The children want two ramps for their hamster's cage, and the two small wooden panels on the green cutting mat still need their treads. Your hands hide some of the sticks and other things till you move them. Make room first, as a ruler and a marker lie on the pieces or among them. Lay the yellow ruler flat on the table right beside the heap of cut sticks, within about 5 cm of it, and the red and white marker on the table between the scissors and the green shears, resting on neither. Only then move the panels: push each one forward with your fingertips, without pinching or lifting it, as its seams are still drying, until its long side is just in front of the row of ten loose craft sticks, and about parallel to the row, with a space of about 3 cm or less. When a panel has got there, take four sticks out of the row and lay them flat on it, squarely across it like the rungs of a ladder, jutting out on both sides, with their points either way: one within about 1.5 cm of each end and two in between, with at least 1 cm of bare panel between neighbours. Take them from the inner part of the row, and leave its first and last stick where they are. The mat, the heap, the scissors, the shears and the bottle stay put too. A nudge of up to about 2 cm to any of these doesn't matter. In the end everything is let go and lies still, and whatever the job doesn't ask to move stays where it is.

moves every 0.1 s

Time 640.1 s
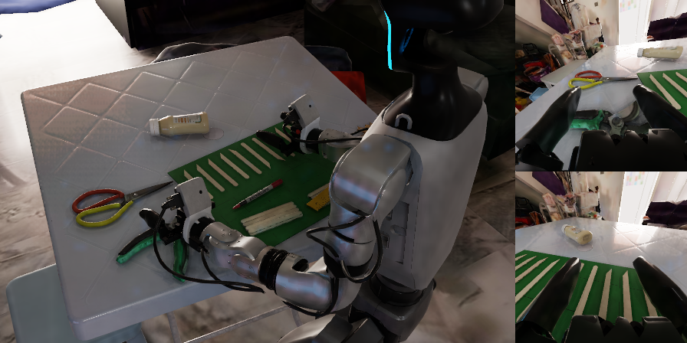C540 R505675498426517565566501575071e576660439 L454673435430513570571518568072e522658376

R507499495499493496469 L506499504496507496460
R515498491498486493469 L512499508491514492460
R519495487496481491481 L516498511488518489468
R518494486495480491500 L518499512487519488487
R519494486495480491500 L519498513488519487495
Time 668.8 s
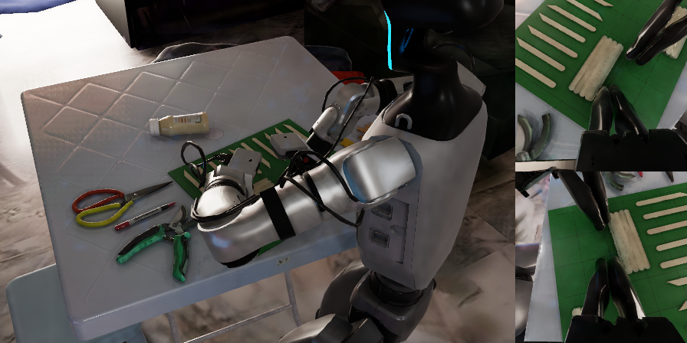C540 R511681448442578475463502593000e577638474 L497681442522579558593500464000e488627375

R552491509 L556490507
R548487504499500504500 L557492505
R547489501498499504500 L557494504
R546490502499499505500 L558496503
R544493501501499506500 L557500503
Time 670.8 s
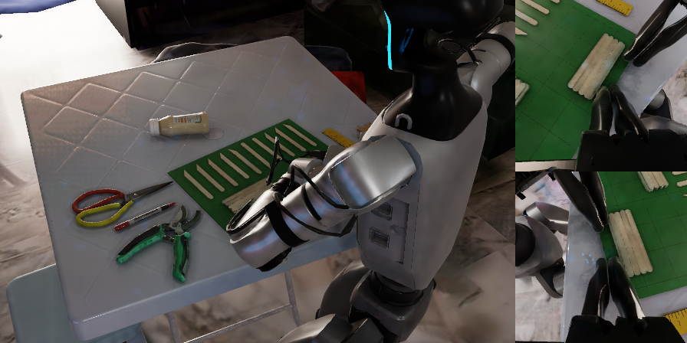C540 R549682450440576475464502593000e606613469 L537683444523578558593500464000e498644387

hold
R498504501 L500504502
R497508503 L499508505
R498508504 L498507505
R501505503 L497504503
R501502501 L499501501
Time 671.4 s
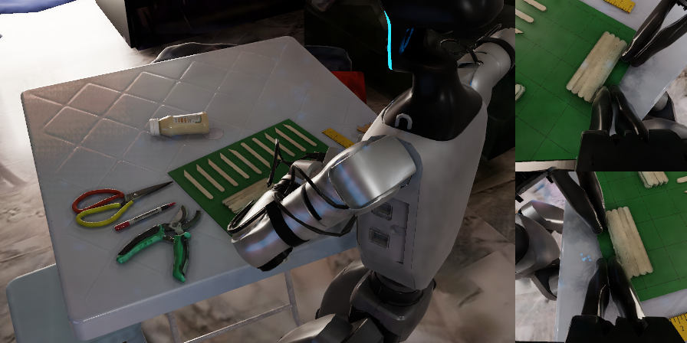C540 R548684451440576475465502594000e607615469 L537685445523578558593500463000e498644387

hold
R494501507 L493500508
R488500514 L487500515
R483501520 L481500520
R483501522 L478500521
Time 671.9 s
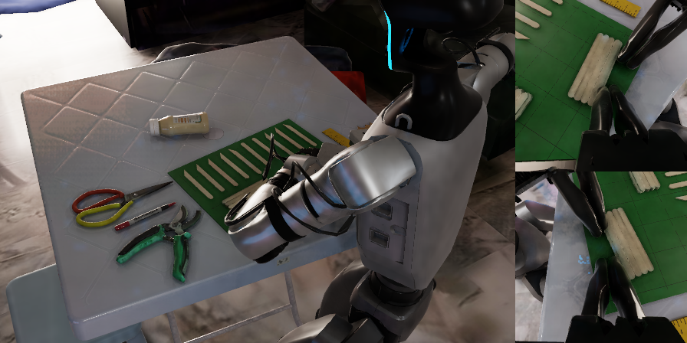C540 R545684455440576475463501593000e606617470 L535685449524578557593499462000e497643389

R483501522 L477500521
R484501522 L477500521
R483501522 L477500521
R484501522 L477500521
R484501523 L476500521
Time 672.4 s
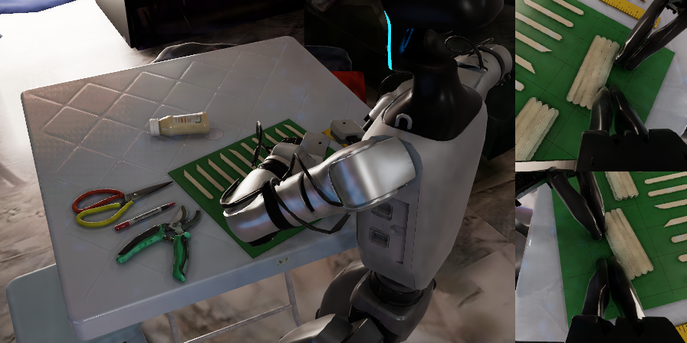C540 R536684464440575474462502593000e602624472 L527685458525578557592498462000e495639395

R484501524 L475500521
R488500519 L479499516
R493500515 L484498512
R497499509 L490498506
R498499507 L492498504
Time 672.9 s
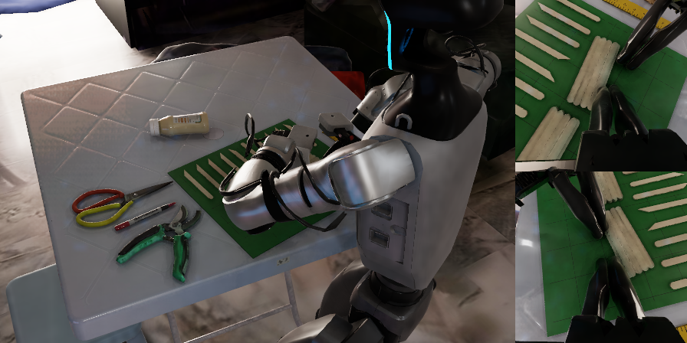C540 R532684468440575473462503593000e598627473 L522685463525578557593498462000e495637398

R502491501 L496490500
R505483497 L498483497
R494482498501510502522 L486481495502492501522
R477483501500519505522 L474483496504485499522
R469488504499526505516 L463487496504480499516
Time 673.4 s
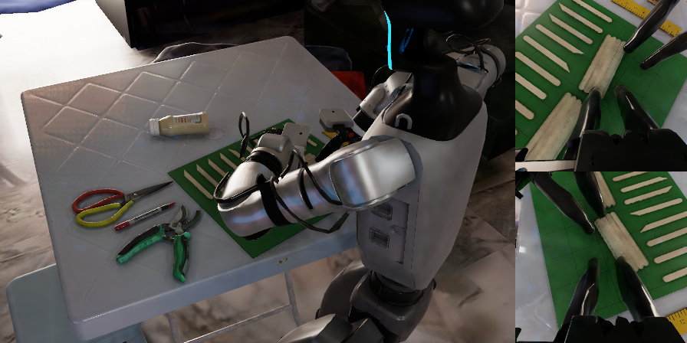C540 R530681468437576483476502597020e599625473 L517681460517578560596500473020e493637394

R470490507499527504500 L462488496505479499500
R472490507499528503500 L462488496505479500500
R474491507500528503500 L462488496505478500500
R476492506500527503500 L464488498505478500500
R478492507500527503500 L464489497505478500500
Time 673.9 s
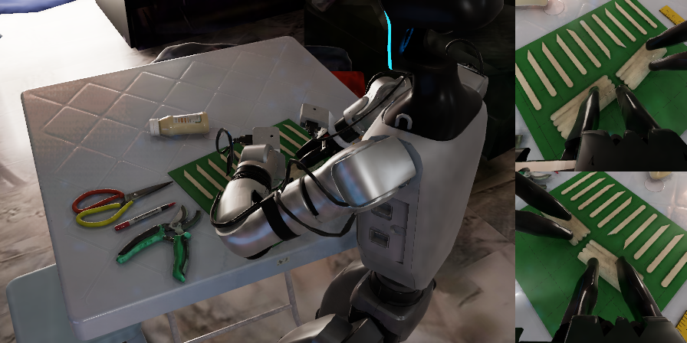C540 R519679470432573510517502599021e593637471 L502680457497576565600500504021e493638386

R480493507501527503500 L467490497505478501500
R482493507501527502500e474532484 L469491497505478501500
R485495507502528502500e473531480 L473492498505478501500
R486496507502528502500 L475493498505478502500
R488496508503528502500 L476494498505478502500
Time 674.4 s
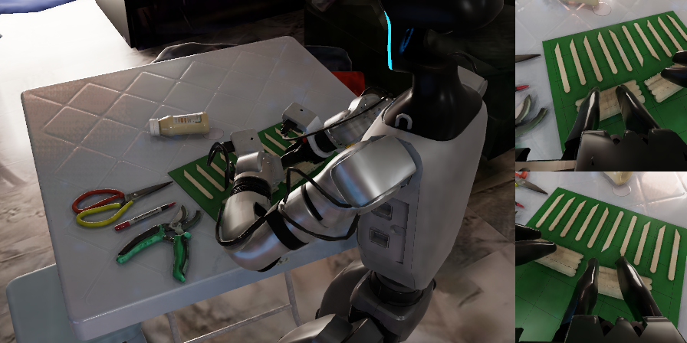C540 R511678471440571537555503584021e582650463 L491679455475572564594502534021e495642383

R488497506503527502500 L475495497505478502500
R489497506503526502500 L477495497505480502500
R489497506503524503500 L477496496504481502500
R493496505503517502500 L482496498503486501500
R494496503503511502500 L487496499502490501500
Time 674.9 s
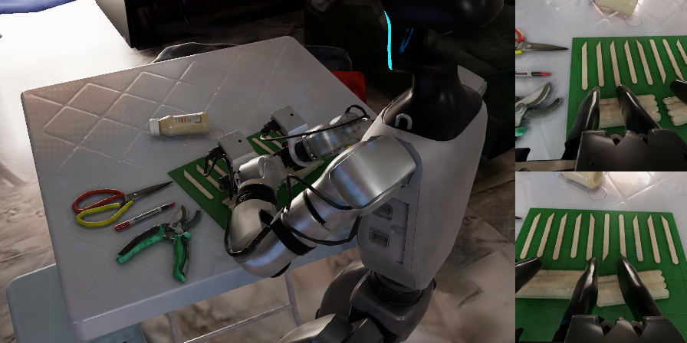C540 R508679472455570556579502561021e572656454 L484679454458569559583501556021e498645383

R496495503502505501500 L492497499501495501500
R496495501 L495497500501497500500
R496494500e497502495 L496497500
R496494499e498502495 L496497500
R496494500 L496497500
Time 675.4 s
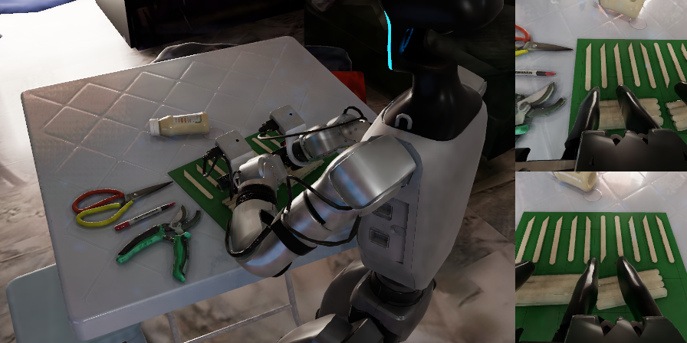C540 R508679473458569558581501558021e570656453 L483678454456569558581501559021e499645383

R497496500 L497498500
R497497499 L498498500
R498498499
hold
hold
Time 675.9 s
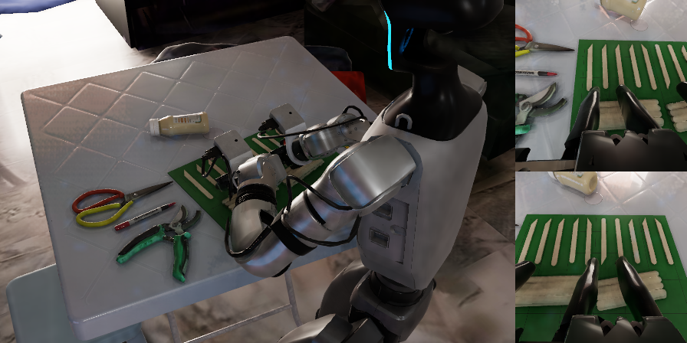C540 R507678473457569559581501558021e570656453 L483678454456569558580501560021e498645383

hold
hold
R509501485499492499479
R518503471498484498479
R525504459497477497490
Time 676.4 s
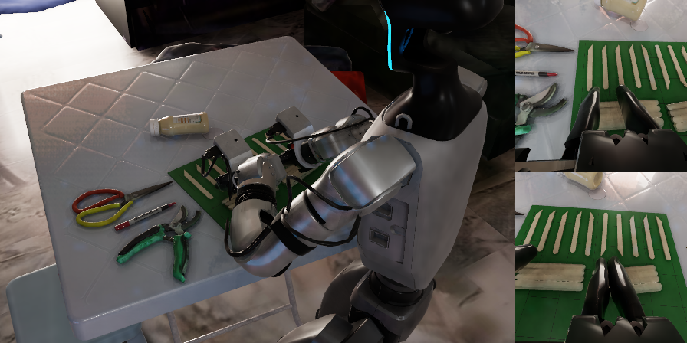C540 R511678469452569555575500566000e575657452 L482678454456568558580501560021e498645383

R525503454495476497500
R518508463496481498500e527501492
R512514472496487499500e521501490
R505517487498493499500
R501515496500497499500
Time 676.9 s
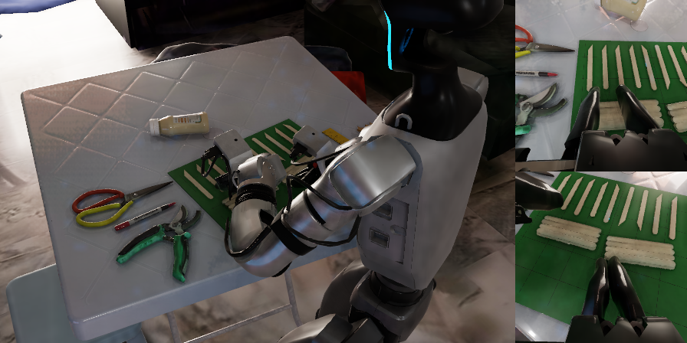C540 R517682457443572540559502581000e585657451 L482678454456568558580501560021e498645383

R501511499
R503508499
R502505500
R501505502
R499504504
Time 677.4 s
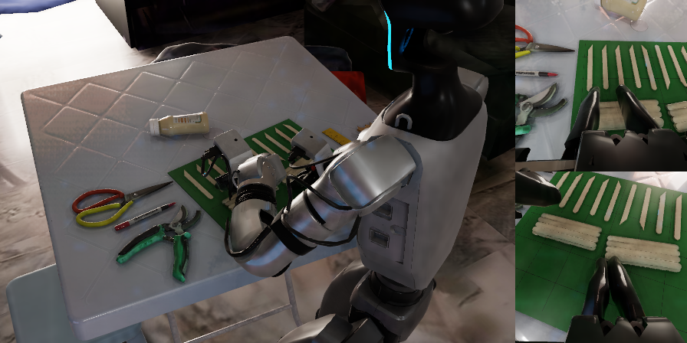C540 R516683458443572540559502581000e584657451 L482678454456568558580501560021e498645383

R499503505
R499504505
R499504503
R500504502
R502503500
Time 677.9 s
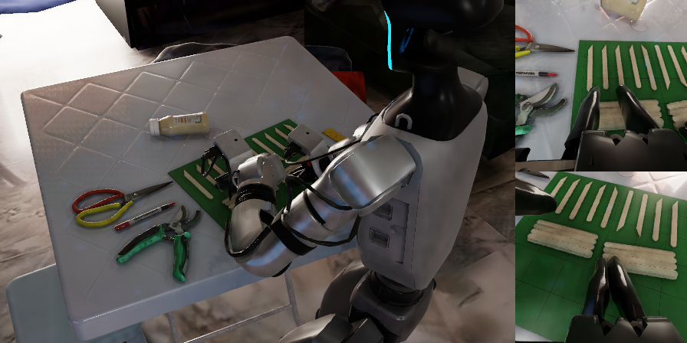C540 R514683460443571541559501581000e583656452 L482678454456568558580501560021e498645383

R503503499
R503504499
R503494498499501499522
R503484499499502499522
R493483512500510501516
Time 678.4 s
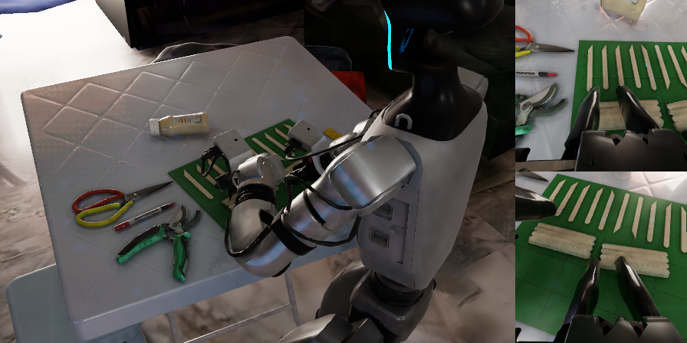C540 R515680461444571542561500579020e581656452 L482678454456568558580501560021e498645383

R483488523501517503500
R480497531502522502500
R482501534502523501500e470503488
R489502526502517500500e479502489
R495502519502511500500
